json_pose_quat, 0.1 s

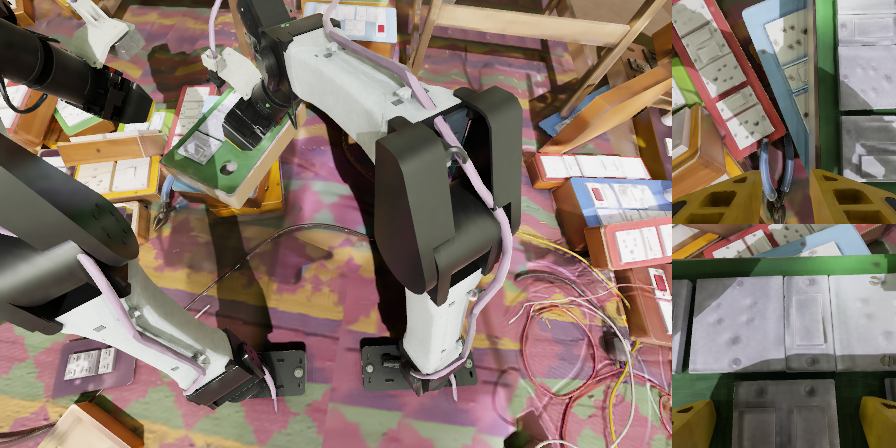R 429 141 171, 30 56 -77, 88 -48 0, 76. L 406 300 229, 42 -25 -87, -48 -88 2, 24. Camera 40 8 564, 41 -4 -91, -5 -100 2
{"right": {"position": [0.429, 0.141, 0.171], "rotation": [0.174, -0.809, -0.482, -0.288], "gripper": 0.076}, "left": {"position": [0.406, 0.300, 0.229], "rotation": [0.071, 0.938, -0.236, 0.242], "gripper": 0.024}}

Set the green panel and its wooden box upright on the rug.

{"right": {"position": [0.427, 0.139, 0.170], "rotation": [0.174, -0.812, -0.480, -0.282], "gripper": 0.075}, "left": {"position": [0.406, 0.300, 0.230]}}
